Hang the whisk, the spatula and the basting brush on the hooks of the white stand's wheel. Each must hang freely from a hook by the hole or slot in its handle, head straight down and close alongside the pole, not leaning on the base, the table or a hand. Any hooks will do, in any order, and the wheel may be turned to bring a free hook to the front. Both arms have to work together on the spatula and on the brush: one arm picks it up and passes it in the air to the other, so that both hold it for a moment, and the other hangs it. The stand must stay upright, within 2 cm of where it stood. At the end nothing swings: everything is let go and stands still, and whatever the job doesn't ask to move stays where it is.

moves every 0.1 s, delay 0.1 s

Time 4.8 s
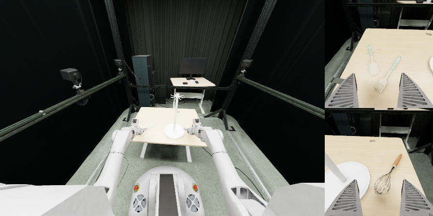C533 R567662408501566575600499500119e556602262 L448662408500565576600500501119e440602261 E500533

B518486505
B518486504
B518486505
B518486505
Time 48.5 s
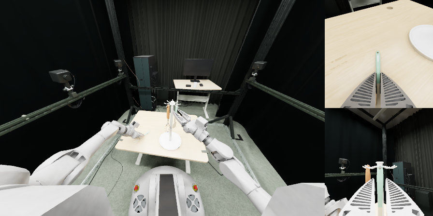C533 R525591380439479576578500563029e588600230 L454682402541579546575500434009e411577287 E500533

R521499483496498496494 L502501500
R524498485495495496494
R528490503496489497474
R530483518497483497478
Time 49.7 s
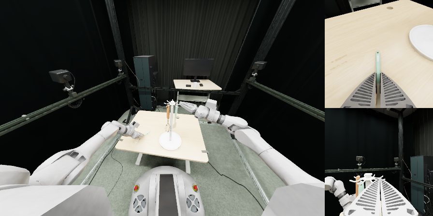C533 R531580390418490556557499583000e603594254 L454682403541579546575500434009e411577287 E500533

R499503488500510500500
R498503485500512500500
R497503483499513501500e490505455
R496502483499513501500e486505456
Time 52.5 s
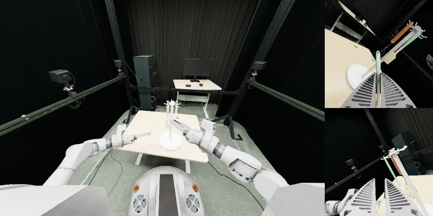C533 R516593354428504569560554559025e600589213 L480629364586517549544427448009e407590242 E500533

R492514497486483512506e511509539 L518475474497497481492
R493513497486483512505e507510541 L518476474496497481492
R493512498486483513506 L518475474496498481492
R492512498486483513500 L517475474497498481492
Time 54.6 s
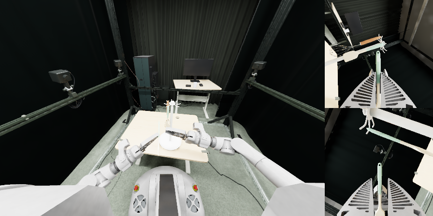C533 R506605349403489524501590543039e601596252 L495607343579473556500410457009e426596219 E500533

R464491507498500501494
R466492506499499501494
R480494504500499501464
R493495500500499501468
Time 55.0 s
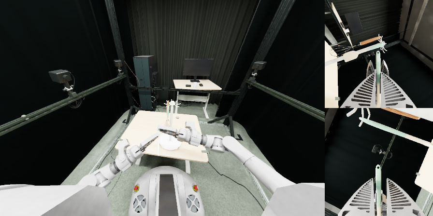C533 R494603352404489524500591542013e596598254 L495607343579473556500410457009e426596219 E500533

R499498499499500500487
R499499499499500500489
R500499498499500500489
R500500498500500500489
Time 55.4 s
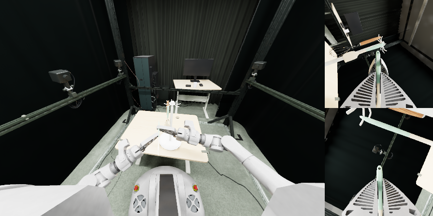C533 R494603352404489524500591541012e595598255 L495607343578473556500410457009e426596219 E500533

hold
hold
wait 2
L500500500499500500524
L500500500499500500524
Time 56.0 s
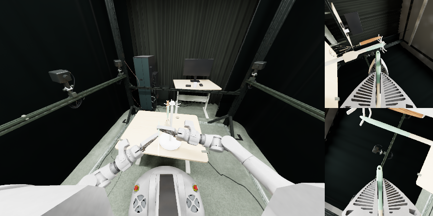C533 R494603352404489524500591541012e595598255 L495607343579473556500410457011e426596219 E500533

L500500500500500500520
hold
hold
hold
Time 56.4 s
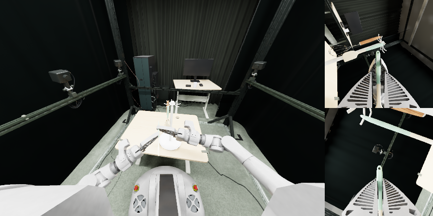C533 R493603352404489524500591541012e596598254 L496607342579473555499410457031e425596217 E500533

hold
L491504494499498503500
L482507488499498506500
R511496503505503496490 L475511486499498511507
R521493505511506492490 L471513487500498514507
R530492506516509488490 L473514497505501519509
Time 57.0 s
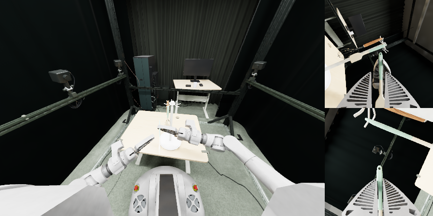C533 R498600353404492527506587548012e599597251 L486610339579484559513411457036e421592214 E500533

R534492505518510485490 L476514509509503523507
R535492505519511485490 L475510519512503524510
R535492504519511485490 L475509522512503524507
R533492504519511485490 L475509522512504524509
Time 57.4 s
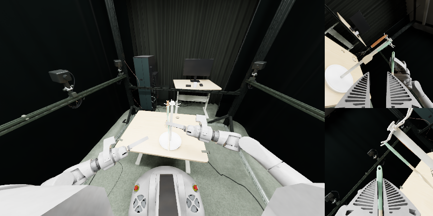C533 R510596356408501539529570565012e606593242 L477615343583500556536423447045e412588216 E500533

R530492505519511485490 L475509522512504525507e471483521
R527493506519510486490 L474509523512503525510
R525492507519510486490e497496471 L474510523512503525507
R527488514519511486490e495498479 L474509523512504524510
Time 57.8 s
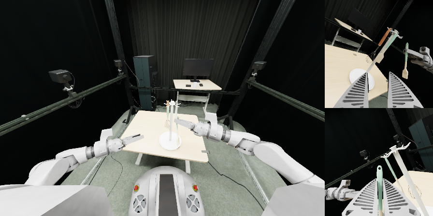C533 R524593360417508555554537576012e610589230 L465621352581523554557452434057e401581224 E500533

R530483521520511487490 L474509523512504524507
R523485524520511487490 L475510522512503524510
R515487524520511486490 L476510522512503524507
R501493521512506493490 L481508518510503520507
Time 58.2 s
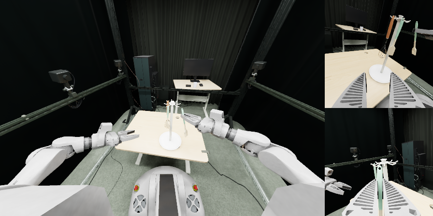C533 R534588369429507570570502572012e608589226 L454625361572540556566485426068e396576229 E500533

R493497521504502499490 L485506515508503517505
R494499518 L493503508504502509500
R496500512 L499500503501501503500
R498502506
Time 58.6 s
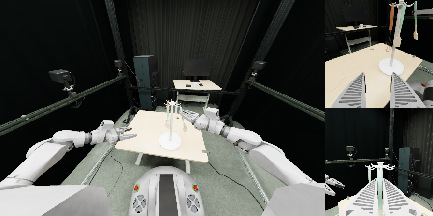C533 R531588374429505571571499571012e607591229 L450626365568546557565499424071e393574231 E500533

R500502503
R501502502
R501502502
R500502501
R500502501
hold
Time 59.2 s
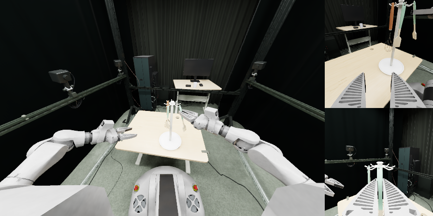C533 R531588375430505571571499570012e606591230 L450627365567547557565500424071e393574231 E500533

hold
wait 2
R500501502
R500502503
R499501502
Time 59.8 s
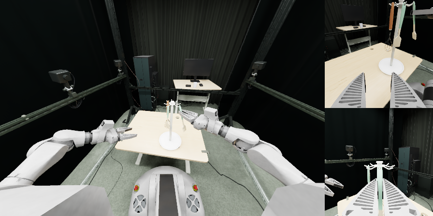C533 R531589375430505571571499570012e606591230 L450627365567547557565500424071e393574231 E500533

R499500501
R499500501
hold
R499499501
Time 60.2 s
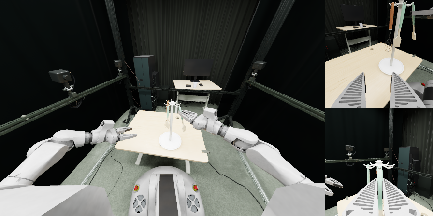C533 R531589376430505571571499570012e606592231 L450627365567547557565500424071e393574231 E500533

hold
R499499501
R499500501
hold
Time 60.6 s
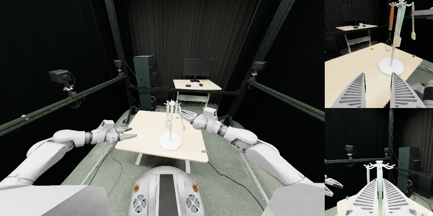C533 R530589376430505571571499570012e606592231 L450627365567547557565500424071e393574231 E500533

R500500501
R499500501
hold
R499501501
hold
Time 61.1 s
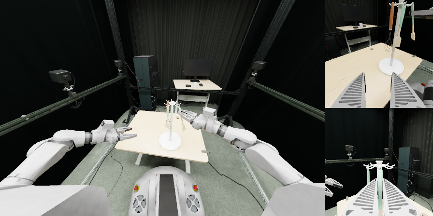C533 R530589376430505571571499570012e606592231 L450627365567547557565500424071e393574231 E500533

R499500502
R498500503
R498500502
hold
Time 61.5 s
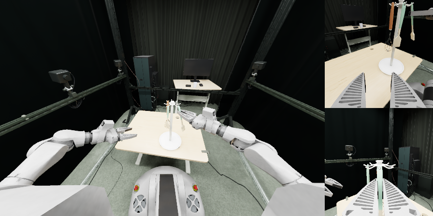C533 R529590377430505571571499570012e605592232 L450627365567547557565500424071e393574231 E500533

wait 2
R499501501
R498502502
R497502503502500502490
R496502505504500503490
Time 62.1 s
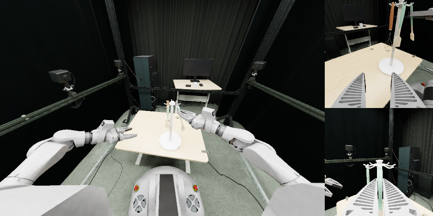C533 R528591378430504571571499570012e604594233 L450627365567547557565500424071e393574231 E500533

R495501506506500506490
R494501507508500508490
R495500507509500509490
R497499507510500510490
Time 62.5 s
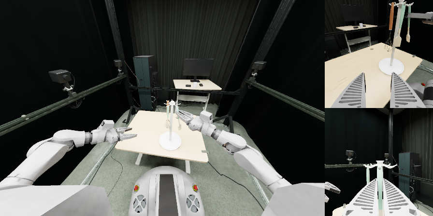C533 R526591379430492571571499570012e598597234 L450627365567547557565500424071e393574231 E500533

R498499506508500508490
R498499505507501506490
R498499502504500503490
hold
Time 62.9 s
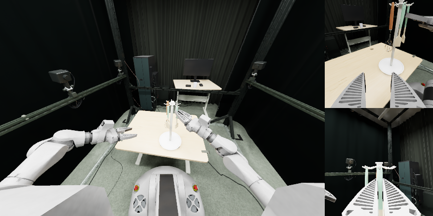C533 R525591381432477569571499570012e589601237 L450627365567547557565500424071e393574231 E500533

hold
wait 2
R500500500500500501514
R500500500500500501509
R500500500500500500507
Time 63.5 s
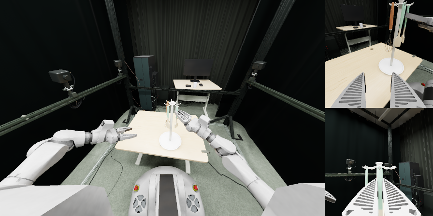C533 R525591381431477569571499570020e588602238 L450627365567547557565500424071e393574231 E500533

hold
hold
hold
R500499500500500500510
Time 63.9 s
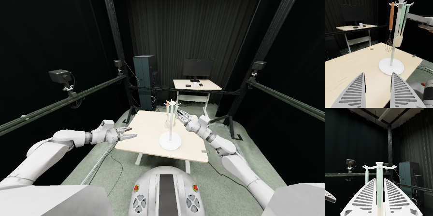C533 R525591381431477569571499570020e588602238 L450627365567547557565500424071e393574231 E500533

R500499500500500500510
R501500501500500500507
hold
hold
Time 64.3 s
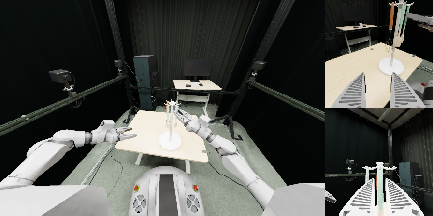C533 R525591381431477569571499570029e588602238 L450627365567547557565500424071e393574231 E500533

hold
hold
R507501494498500499500
R513501487497500498500
R521506477497500497509
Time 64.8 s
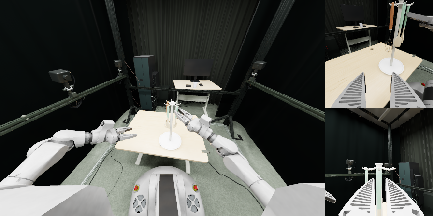C533 R527590380431478569571499570029e590601236 L450627365567547557565500424071e393574231 E500533

R527510472497500498509
R534516467501500502534
R539520464505500505530
R538521471505500506533
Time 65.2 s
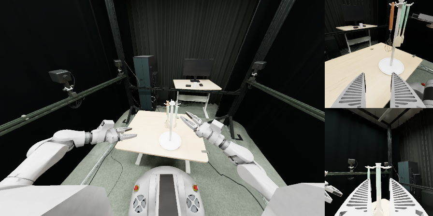C533 R541594367431476569571499571064e594598227 L450627365567547557565500424071e393574231 E500533

R532516478504501505520
R517508489502501502511
R505503497
hold
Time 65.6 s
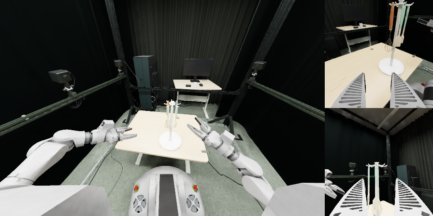C533 R549598362433471568571500570083e591598226 L450627365567547557565500424071e393574231 E500533

hold
hold
hold
hold
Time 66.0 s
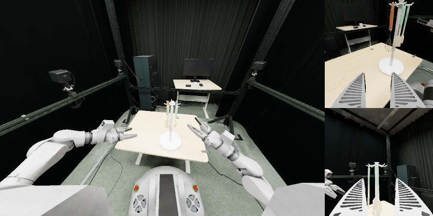C533 R549598362433471568571500570083e591598226 L450627365567547557565500424071e393574231 E500533

hold
hold
hold
hold
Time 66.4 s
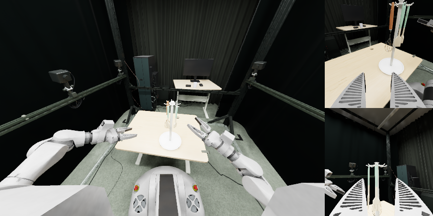C533 R549598362433471568571500570083e591598226 L450627365567547557565500424071e393574231 E500533

hold
hold
hold
hold
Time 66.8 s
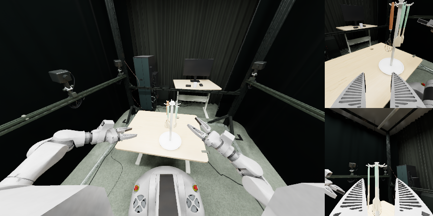C533 R549598362433471568571500570083e591598226 L450627365567547557565500424071e393574231 E500533

done
